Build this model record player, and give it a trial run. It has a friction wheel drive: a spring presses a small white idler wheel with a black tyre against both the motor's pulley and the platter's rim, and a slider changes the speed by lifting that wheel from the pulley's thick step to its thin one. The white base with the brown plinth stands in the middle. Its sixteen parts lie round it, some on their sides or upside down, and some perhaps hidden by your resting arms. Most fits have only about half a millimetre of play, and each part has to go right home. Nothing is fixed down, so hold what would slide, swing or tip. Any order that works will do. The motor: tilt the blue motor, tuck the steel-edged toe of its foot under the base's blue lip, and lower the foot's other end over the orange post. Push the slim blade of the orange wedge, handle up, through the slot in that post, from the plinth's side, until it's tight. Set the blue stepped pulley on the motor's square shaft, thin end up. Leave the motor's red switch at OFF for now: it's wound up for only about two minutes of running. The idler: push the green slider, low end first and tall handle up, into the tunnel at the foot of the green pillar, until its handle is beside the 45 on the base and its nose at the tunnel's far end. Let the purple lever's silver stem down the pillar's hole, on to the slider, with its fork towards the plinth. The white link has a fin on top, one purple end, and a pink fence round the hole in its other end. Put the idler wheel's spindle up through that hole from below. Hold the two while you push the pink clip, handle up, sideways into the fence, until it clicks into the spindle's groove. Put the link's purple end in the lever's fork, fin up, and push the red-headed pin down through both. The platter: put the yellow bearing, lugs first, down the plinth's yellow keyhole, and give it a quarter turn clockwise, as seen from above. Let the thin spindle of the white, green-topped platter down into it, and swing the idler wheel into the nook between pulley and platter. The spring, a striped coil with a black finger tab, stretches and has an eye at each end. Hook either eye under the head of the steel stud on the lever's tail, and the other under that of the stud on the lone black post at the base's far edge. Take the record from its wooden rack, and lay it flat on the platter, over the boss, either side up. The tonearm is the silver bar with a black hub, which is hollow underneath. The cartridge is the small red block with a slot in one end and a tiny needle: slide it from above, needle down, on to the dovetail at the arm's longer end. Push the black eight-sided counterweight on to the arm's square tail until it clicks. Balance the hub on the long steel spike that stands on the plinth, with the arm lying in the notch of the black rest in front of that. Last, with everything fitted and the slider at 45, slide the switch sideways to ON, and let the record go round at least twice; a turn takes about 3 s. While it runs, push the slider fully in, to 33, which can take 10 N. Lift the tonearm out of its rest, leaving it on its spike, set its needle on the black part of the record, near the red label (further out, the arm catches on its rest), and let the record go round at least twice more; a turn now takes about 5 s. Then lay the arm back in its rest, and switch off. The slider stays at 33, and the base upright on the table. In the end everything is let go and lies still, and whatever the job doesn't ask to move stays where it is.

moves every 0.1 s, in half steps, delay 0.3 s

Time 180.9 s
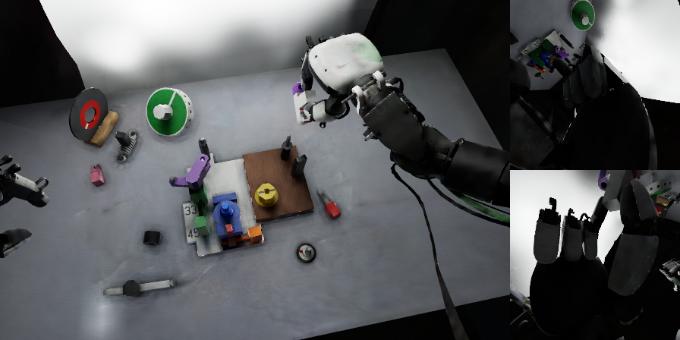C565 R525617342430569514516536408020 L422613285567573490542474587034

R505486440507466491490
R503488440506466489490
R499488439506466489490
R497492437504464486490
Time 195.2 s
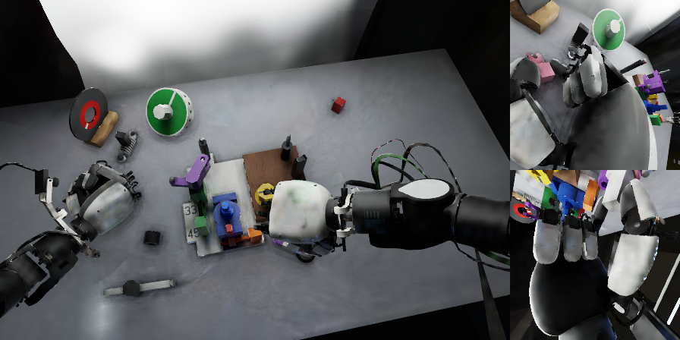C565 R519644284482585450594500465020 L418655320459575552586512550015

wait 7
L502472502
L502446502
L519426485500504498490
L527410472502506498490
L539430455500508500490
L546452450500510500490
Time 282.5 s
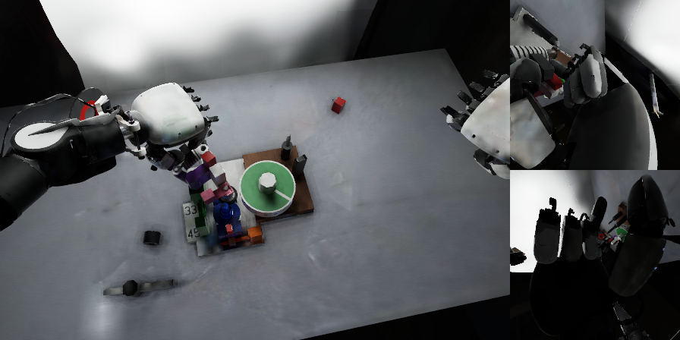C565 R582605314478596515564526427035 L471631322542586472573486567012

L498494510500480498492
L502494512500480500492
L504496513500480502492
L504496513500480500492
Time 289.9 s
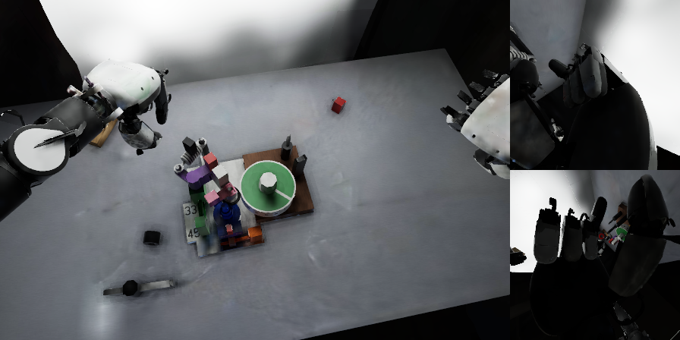C565 R582605314478596515564526427035 L458623329567574497517489598017

L446504506502466486500
L446502506502466486500
L445504506502464488500
L445504506504464488500
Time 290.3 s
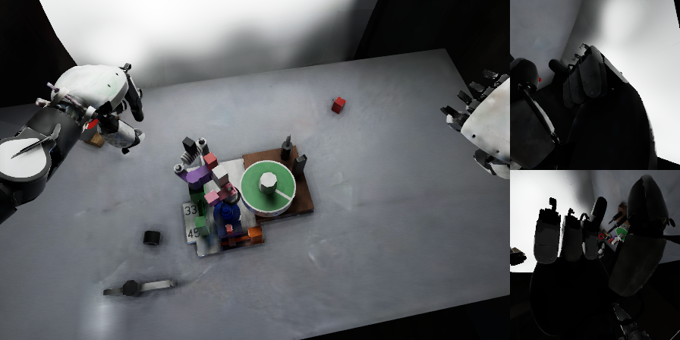C565 R582605314478596515564526427035 L449623331574566515492487599017

L446504506504464488500
L446504506504464488500
L448504508504464488500
L452506507504466488500
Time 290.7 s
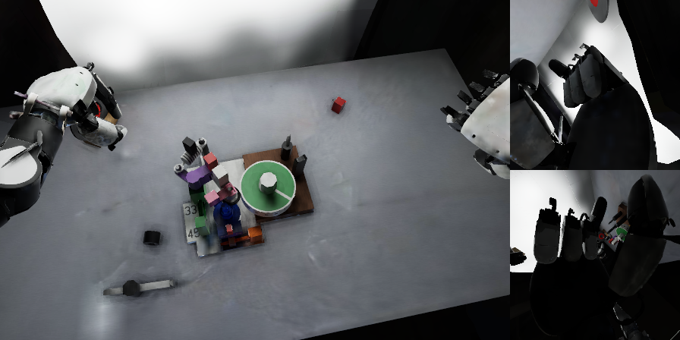C565 R582605314478596515564526427035 L440624332574557535466487593017

L452506507504466488500
L450506509503464490500
L452506509503464490500
L456508509505464491500
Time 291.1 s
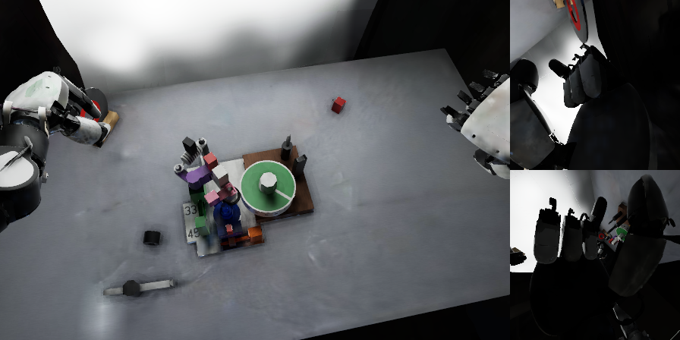C565 R582605314478596515564526427035 L431624333569549554444490582017

L456508509505464491500
L456510508503466490500
L473506506503480496500
L477508507502480498500
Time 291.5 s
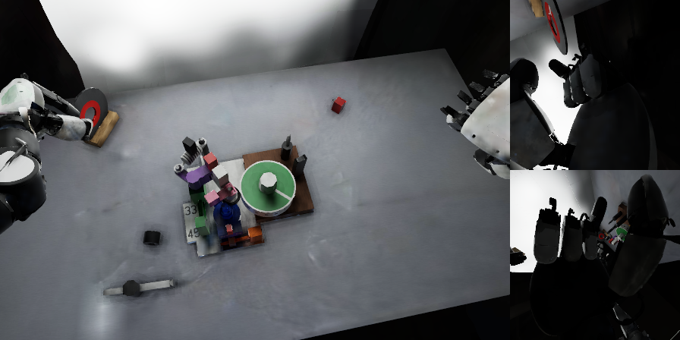C565 R582605314478596515564526427035 L422625335559542569426493567017

L477510507503478494500
L477510507503478494500
L485506504500488498500
L489506504500490498500
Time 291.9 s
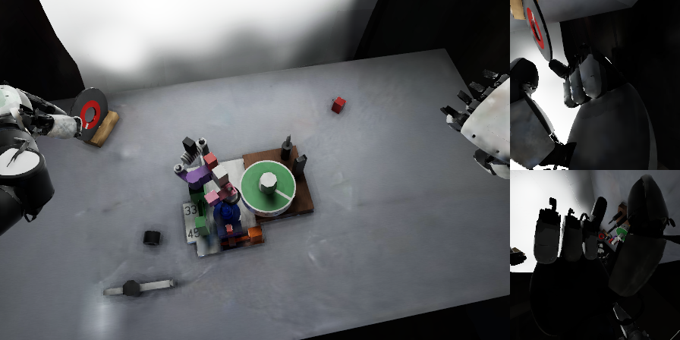C565 R582605314478596515564526427035 L415626336545537581414496550017

L489508504500488498500
L489510504500486498500
L489510504502486498500
L489510504502486498500
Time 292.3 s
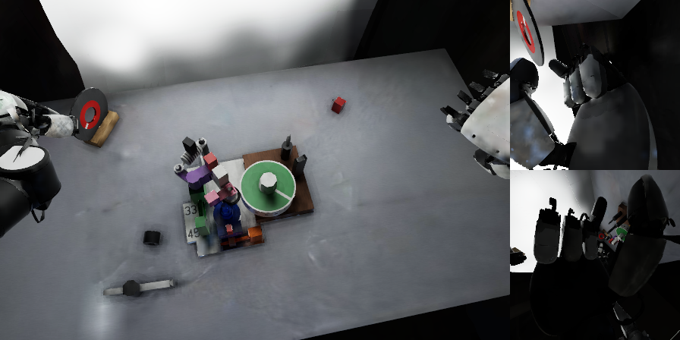C565 R582605314478596515564526427035 L413628336539536585409498542017

L491510503500490498500
L495504503500496500496
hold
hold
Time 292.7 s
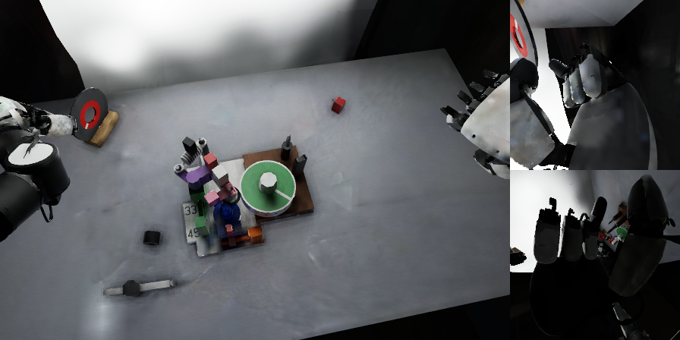C565 R582605314478596515564526427035 L410630337530534589405500532017

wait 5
L506510515
L508518528
L512520530
L511524518
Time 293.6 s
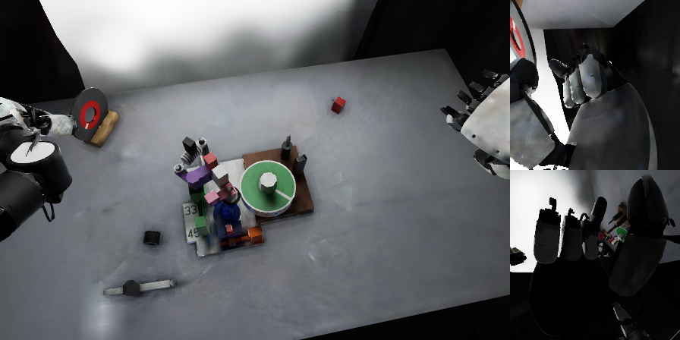C565 R582605314478596515564526427035 L410630337529534589405500531017

L507524507
L502524500
L500520500
L500516500
